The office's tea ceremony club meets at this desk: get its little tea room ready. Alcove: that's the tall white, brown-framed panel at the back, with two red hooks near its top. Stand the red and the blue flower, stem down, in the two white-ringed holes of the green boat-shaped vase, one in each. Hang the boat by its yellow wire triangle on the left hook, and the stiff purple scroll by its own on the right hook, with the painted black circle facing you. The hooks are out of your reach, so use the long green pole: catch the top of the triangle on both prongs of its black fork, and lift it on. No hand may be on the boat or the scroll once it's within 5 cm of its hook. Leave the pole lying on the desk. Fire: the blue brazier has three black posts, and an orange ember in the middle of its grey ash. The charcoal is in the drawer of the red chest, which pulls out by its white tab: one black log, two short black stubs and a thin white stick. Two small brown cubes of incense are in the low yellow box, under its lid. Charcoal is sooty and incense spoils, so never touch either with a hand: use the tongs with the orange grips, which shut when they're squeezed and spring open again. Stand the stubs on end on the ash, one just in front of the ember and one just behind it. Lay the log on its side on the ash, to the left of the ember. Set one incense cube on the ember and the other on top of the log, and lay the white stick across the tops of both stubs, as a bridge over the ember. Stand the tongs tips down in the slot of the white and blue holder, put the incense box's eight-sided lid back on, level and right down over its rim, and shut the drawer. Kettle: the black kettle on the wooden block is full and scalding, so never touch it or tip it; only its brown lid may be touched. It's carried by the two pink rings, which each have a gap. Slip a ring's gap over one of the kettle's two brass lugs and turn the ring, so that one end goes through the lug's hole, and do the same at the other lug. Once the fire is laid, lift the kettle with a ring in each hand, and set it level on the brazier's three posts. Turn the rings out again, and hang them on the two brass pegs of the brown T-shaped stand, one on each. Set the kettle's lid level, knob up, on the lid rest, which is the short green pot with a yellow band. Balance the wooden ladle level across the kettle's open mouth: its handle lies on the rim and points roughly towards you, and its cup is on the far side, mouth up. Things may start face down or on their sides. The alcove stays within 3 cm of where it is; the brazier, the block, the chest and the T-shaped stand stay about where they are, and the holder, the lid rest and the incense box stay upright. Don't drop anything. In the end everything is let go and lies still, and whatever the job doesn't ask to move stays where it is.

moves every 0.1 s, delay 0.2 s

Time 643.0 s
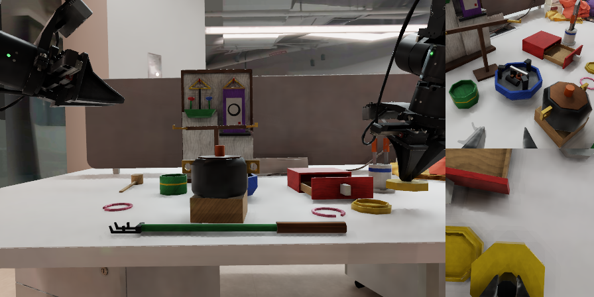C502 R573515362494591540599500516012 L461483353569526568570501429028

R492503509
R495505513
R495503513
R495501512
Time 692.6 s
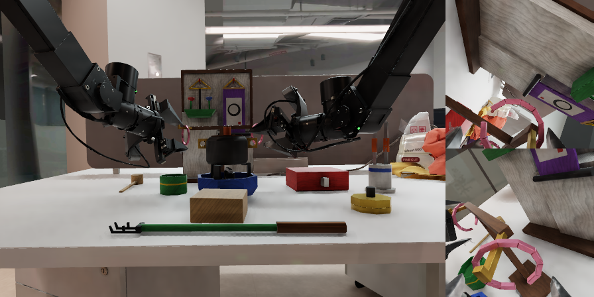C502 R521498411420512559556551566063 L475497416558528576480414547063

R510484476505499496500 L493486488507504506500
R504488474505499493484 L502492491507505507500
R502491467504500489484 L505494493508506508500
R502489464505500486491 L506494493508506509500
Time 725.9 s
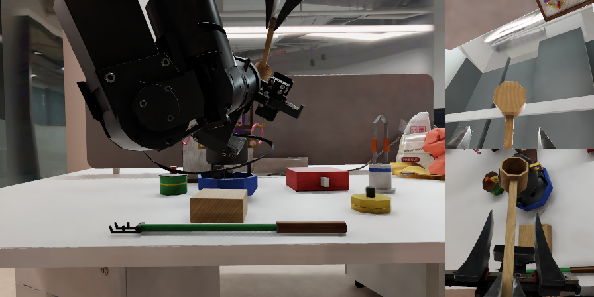C502 R516462342470571563585551484008 L513475358534473590415450517051

hold
hold
hold
hold
L496502500504500507500
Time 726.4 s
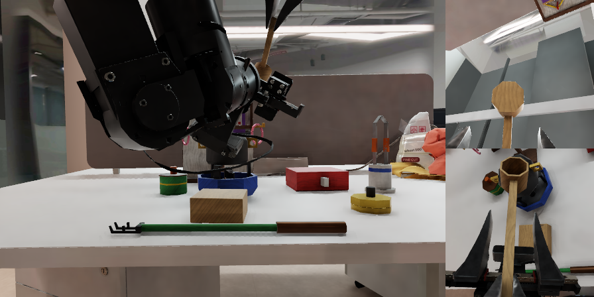C502 R516462342470571563585551484008 L513475358534473590415449517051

L491504499507500514500
L488503499510501518500
L488502500511501519500
L489501500511502519500
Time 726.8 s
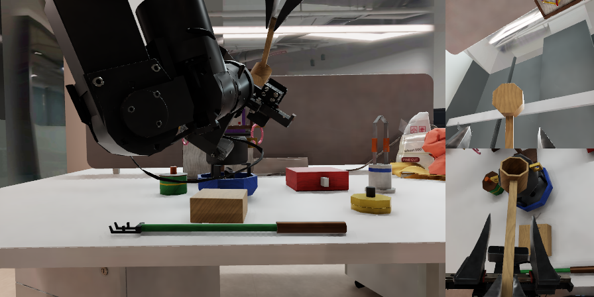C502 R516462342470571563585551484008 L511476358537473589422439514051

L490502499511502519500
L489502499511502519500
L489503498511501519500
L489503498511501519500
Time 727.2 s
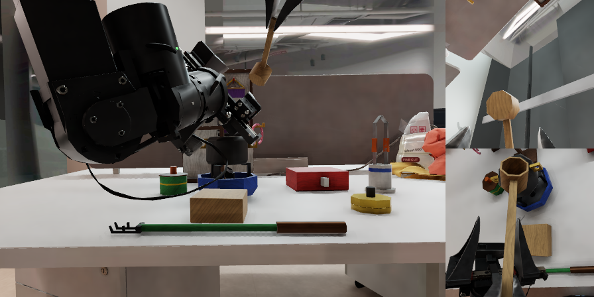C502 R516462342470571563585551484008 L505477359545471585438421506051

L490503498511502519500
L489503499512502519500
L489504499512502520500
L489504499511501520500
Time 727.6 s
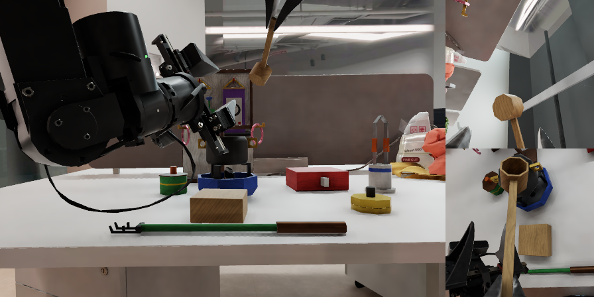C502 R516462342470571563585551484008 L500479358553472580459409496051

L490504498511501520500
L490507499510502520500
L489508499510502520500
L489507499510502520500
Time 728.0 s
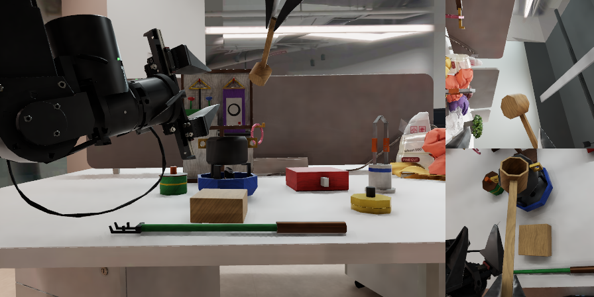C502 R516462342470571563585551484008 L495479358560475576481403483051

L489507499510501520500
L490508499510501520500
L490509499510501521500
L489509499510501521500
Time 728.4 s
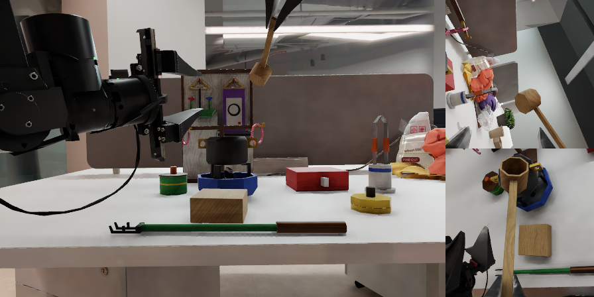C502 R516462342470571563585551484008 L490480358567480572504405470051

L488509499510501520500
L488509499510502520500
L489509499510502520500
R496509511503499495494 L489509499509502520500
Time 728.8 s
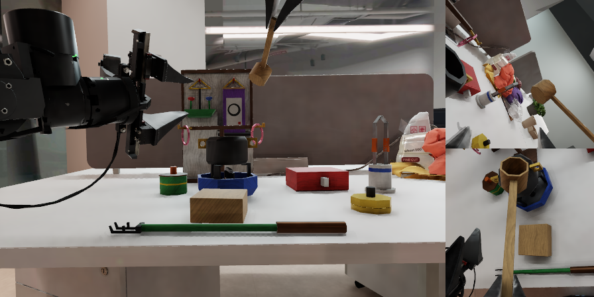C502 R516462342470571563585551484008 L486482358572488569526413458051

R491517522505498491494 L489509500508501519500
R492516520505499491494 L493508499506501514500
R491514521506498491494 L493509499506501513500
R490515525508498489494 L491509499507501515500
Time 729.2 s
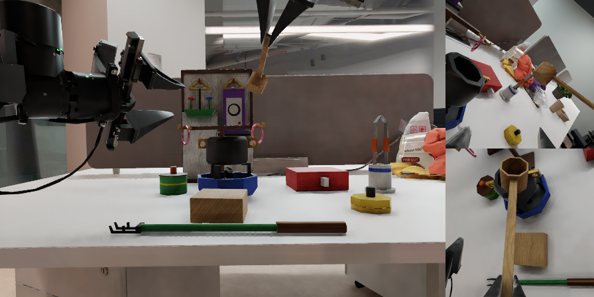C502 R515467347474571565588545486008 L481483359574496567544427447051

R491513521506498491494 L492507500505500513500
R491512521506498491494 L492507500506501513500
R489514526508498490494 L490508500507501515500
R491512521507499492494 L491506500506501512500
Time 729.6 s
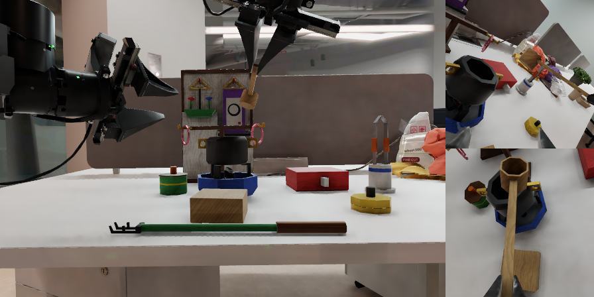C502 R512474355482570569594534491008 L479484358575503566554440441051

R491511521507499491494 L492506500506501513500
R490513526508499490494 L491507499507501515500
R491512521506498491494 L492506500506501512500
R492511520506498491494 L492506500506501513500
